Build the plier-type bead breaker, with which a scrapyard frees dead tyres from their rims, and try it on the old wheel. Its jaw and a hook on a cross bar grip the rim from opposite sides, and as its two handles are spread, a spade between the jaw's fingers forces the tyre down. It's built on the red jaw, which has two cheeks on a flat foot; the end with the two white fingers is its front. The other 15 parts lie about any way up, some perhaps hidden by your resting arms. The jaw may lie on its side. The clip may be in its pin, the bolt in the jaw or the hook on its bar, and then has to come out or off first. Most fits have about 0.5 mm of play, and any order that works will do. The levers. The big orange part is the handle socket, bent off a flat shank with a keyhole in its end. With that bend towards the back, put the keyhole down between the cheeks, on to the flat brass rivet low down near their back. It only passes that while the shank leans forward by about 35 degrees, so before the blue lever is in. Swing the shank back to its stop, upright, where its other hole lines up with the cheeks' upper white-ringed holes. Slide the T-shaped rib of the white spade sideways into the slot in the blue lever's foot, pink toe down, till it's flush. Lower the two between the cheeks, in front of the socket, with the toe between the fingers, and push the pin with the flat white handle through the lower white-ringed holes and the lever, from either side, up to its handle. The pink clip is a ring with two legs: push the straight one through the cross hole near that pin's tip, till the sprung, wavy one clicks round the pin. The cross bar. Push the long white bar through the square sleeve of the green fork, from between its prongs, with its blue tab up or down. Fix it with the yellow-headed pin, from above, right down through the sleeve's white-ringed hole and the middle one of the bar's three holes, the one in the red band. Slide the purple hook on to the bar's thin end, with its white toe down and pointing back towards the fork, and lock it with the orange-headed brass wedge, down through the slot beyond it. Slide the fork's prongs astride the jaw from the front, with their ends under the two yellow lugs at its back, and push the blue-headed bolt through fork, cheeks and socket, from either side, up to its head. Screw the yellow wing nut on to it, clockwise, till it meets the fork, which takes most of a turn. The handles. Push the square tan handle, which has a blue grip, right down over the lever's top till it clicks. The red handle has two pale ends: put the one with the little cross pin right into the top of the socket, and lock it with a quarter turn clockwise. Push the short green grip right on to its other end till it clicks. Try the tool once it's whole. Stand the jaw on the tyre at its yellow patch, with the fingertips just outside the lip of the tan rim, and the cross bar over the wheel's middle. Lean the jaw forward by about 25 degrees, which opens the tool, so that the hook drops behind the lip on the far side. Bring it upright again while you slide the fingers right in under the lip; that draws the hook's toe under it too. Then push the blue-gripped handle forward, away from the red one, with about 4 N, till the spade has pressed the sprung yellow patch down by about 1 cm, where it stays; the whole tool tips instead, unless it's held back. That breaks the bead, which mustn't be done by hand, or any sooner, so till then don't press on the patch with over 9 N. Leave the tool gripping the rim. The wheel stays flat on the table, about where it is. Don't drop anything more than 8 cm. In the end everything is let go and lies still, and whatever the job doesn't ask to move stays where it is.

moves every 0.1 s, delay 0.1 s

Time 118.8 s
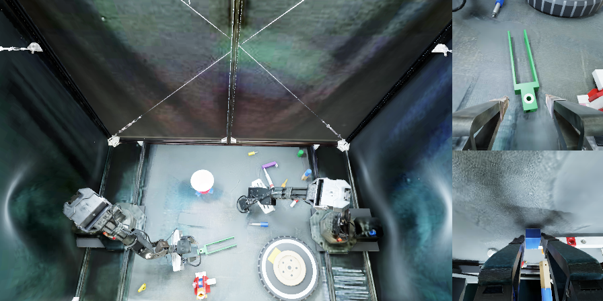C563 R560805346548586518466500594018 L470799282580559510486503599045

L501498499
L501499497
L501498497
L501498497
L501499496
L501499497
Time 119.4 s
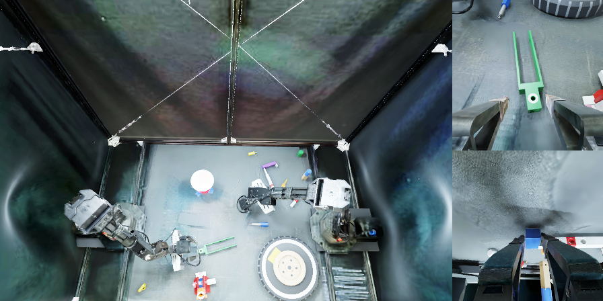C563 R560805346548586518466500594018 L470799282581558511485502599045

hold
L501499499
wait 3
L502509498500493501500
L504518496499485501500
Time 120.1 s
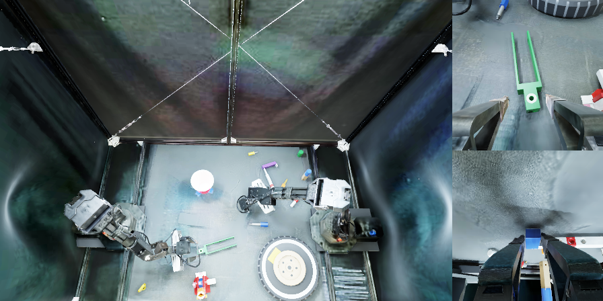C563 R560805346548586518466500594018 L470800281580558513483501599045

L504522497499487501500
L503521499499491500500
L502514502500495500460
L501506502500498500460
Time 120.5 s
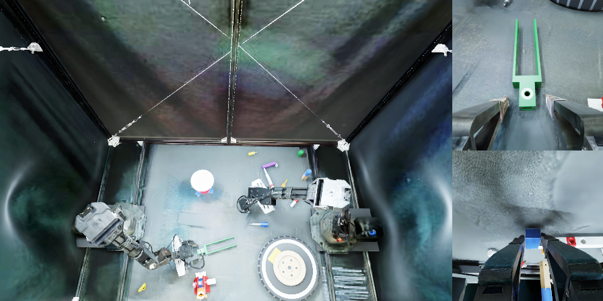C563 R560805346548586518466500594018 L472807280578559522472501596031

L501501502500499499468
L499500501499499500481
L499500502499499500481
L499500501499499500481
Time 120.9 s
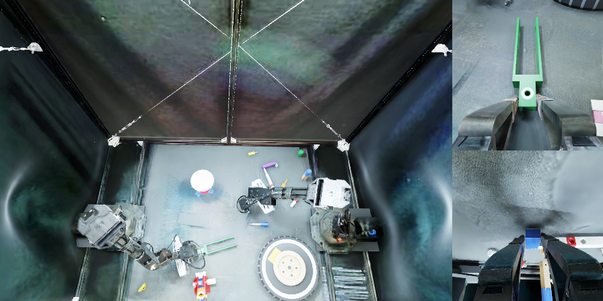C563 R560805346548586518466500594018 L472807280578558522472501596019

hold
hold
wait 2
R501496493496497502490 L503487502
R503491484491493503490 L508474502
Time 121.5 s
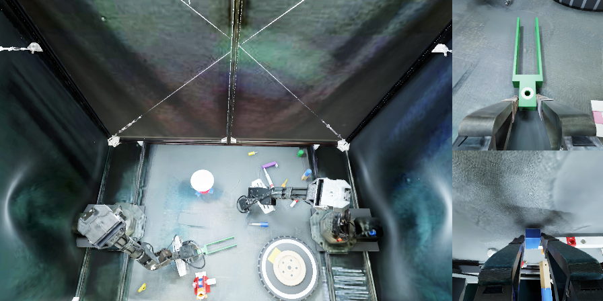C563 R560804345547587516464502593018 L472806280577559522472501596019

R501482480480485507490 L526470507500496499490
R498475480472478510490 L543472513499492498490
R495471482467475513490 L558476520499489498490
R496469483465475513490 L565480524499488498490
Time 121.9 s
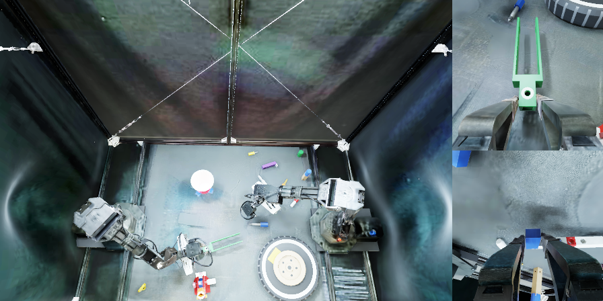C563 R558798338536593501440523577018 L483798282576559527465501594019

R497468483464474513490 L563485523500489499490
R493466483463474514490 L559487522500490499490
R491465484463474514490 L549488517500492499490
R491464483463474514490 L542489514500493499490
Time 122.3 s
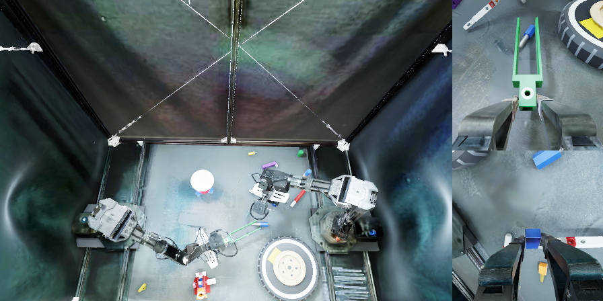C563 R556789330527591469415538535018 L503794289572559536454501589019

R492464483463473514490 L527492509500496499490
R492466483462473513490 L514494505
R493466484462473512490 L507495503
R492465485462473512490 L505495501
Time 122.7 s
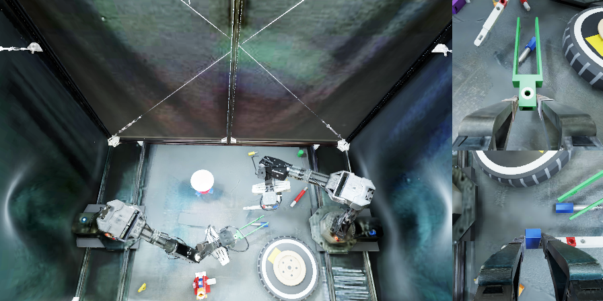C563 R553777322530575441405527486018 L509793290571559539451502587019

R493474487465475511490 L505494501
R494484489468477510490 L505494501
R495512493479485507490 L504496502
R496536497487492503490 L502497502
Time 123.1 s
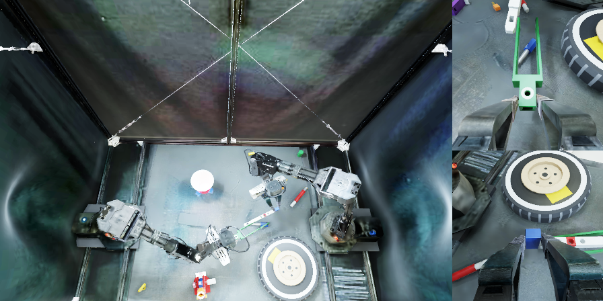C563 R551773316540554426412502453018 L510793290571559539451502587019

R497548498494497501490 L501498502
R500551497497499499490
R501534497
R501516497
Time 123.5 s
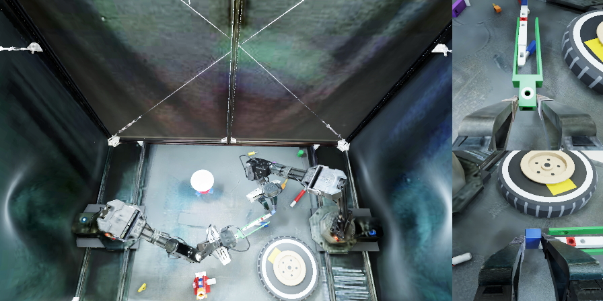C563 R551786316541553426412500452018 L510792291571558539451502587019

R501505497
R501502497
R501503497
R501503497
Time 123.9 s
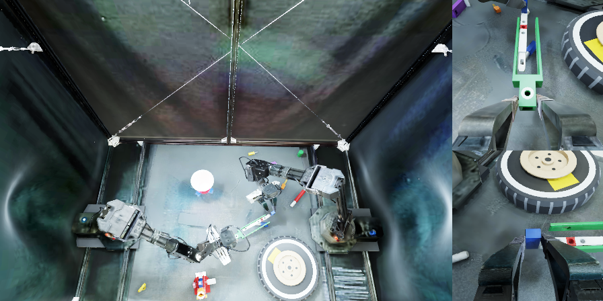C563 R551787316541553426412500452018 L510792291571558539451502587019

R500501498
hold
hold
hold
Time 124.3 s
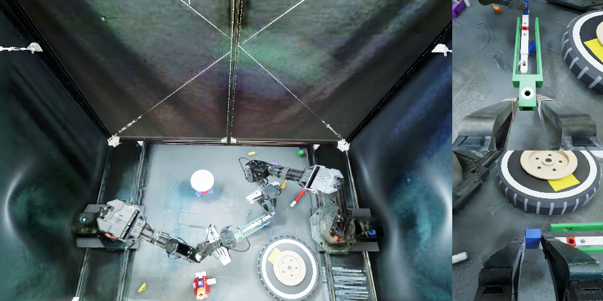C563 R551787315542551425412500452018 L510792291571558539451502587019

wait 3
R498500498
R495500496
R492499494
R490499493
R487498494
R484499494
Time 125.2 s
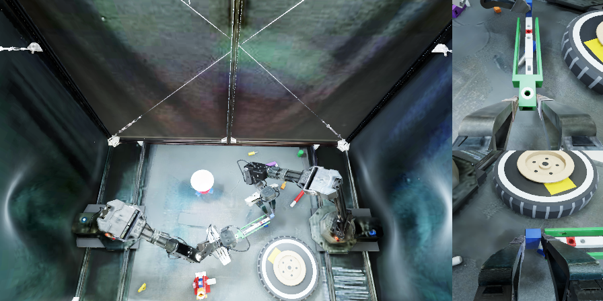C563 R549787312542551425413500451018 L510792291571558539451502587019

R481499493
R481499492
R486498494
R492498498
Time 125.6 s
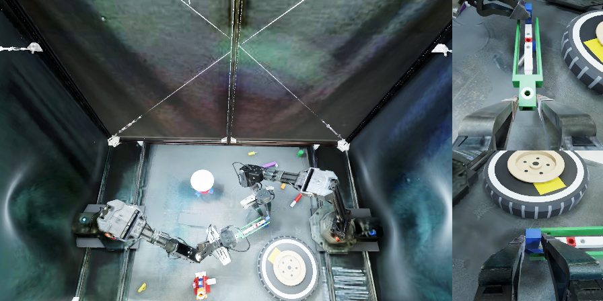C563 R544788310542551425413501451018 L510792291571558539451502587019

R495498500
R496499500
R496499501
R496499501
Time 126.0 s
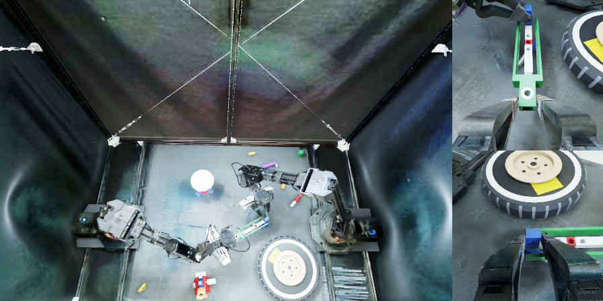C563 R543787310542551425413500451018 L510792291571558539451502587019

R497499501
hold
hold
hold
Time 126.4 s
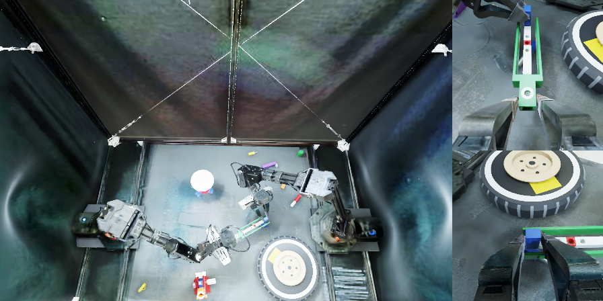C563 R543787310542552425413500451018 L510792291571558539451502587019

hold
R499500500499500500507
R499500500
R499501498
R498500498
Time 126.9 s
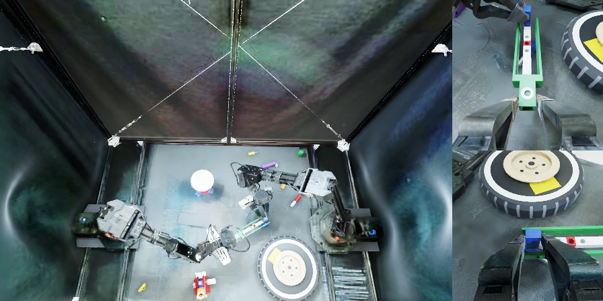C563 R542787310542551425413500451018 L510792291571558539451502587019

R497501498
R496500498
R498500499
hold
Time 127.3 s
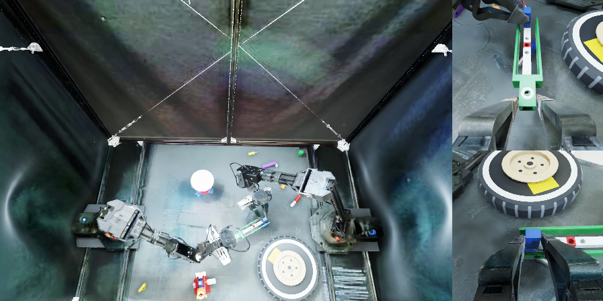C563 R542787309542551425413500451018 L510792291571558539451502587019

R497500498
R494500496
R493500496
R493501496
R493500496
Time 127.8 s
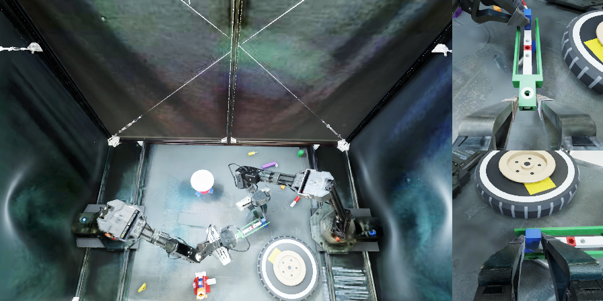C563 R540787308542551425413500451018 L510792291571558539451502587019

R494500496
R493500496
R493500496
R493500496
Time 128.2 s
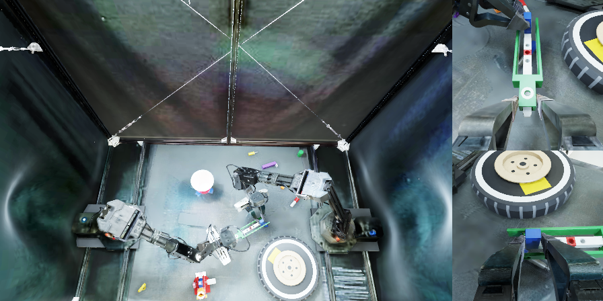C563 R537787307542551425413500451018 L510792291571558539451502587019

R493500496
R493500496
R494501496
R494501496
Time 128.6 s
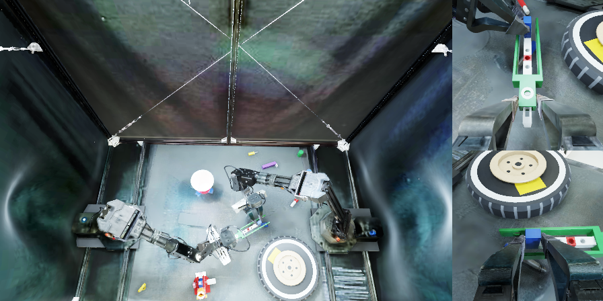C563 R535787305542551425413500451018 L510792291571558539451502587019

R493500495
R493500496
R493500496
R493500496
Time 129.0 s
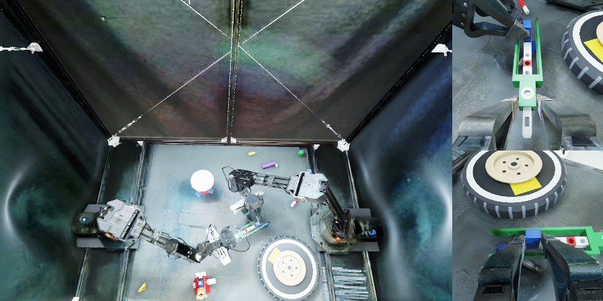C563 R533787304542551425413500451018 L510792291571558539451502587019

R494500496
R493500497
R493500496
R493500496
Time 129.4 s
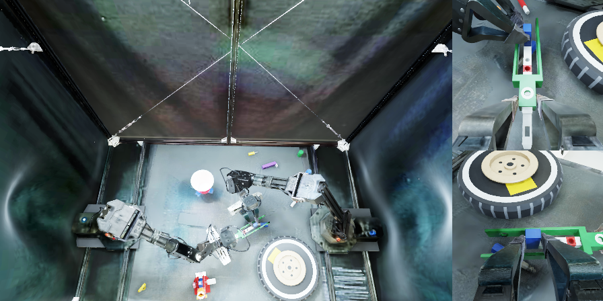C563 R531787303542551425413500451018 L510792291571558539451502587019

R493500496
R493500496
R493500497
R493501496
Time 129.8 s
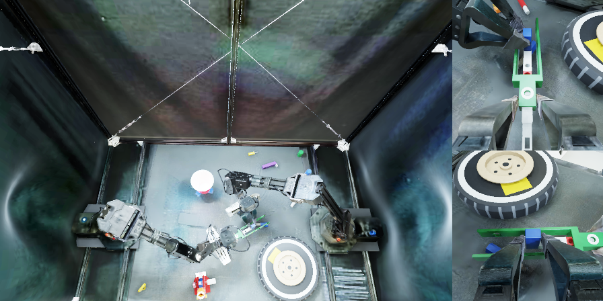C563 R528787302542550425413500451018 L510792291571558539451502587019

R493501495
R493501496
R493500496
R493500496
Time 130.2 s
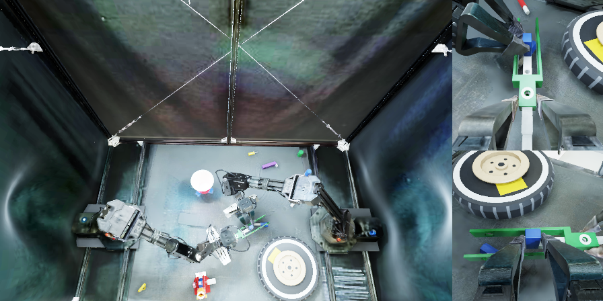C563 R526787301542550424413500451018 L510792291571558539451502587019

R493500497
R493501496
R492500496
R493500496
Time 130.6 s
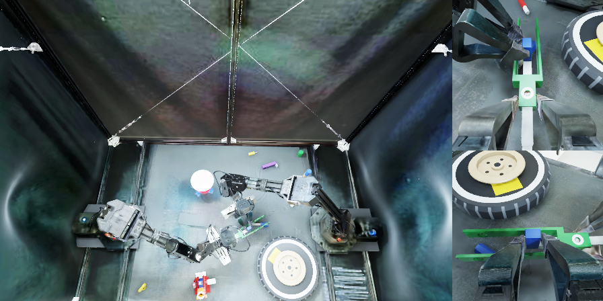C563 R524787299542550424413500451018 L510792291571558539451502587019

R496500498
R498500499
hold
hold
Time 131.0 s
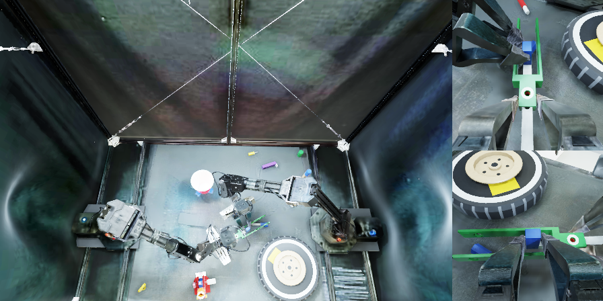C563 R523787299542551425413500451018 L510792291571558539451502587019

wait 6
R499500500500500500516
R500500500500500500516
R500500500500500500511
hold
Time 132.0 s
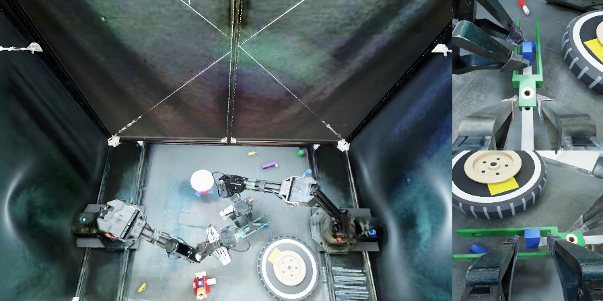C563 R523787299542551425413500452033 L510792291571558539451502587019

hold
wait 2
R496494509
R491489518
R491488529503505499500
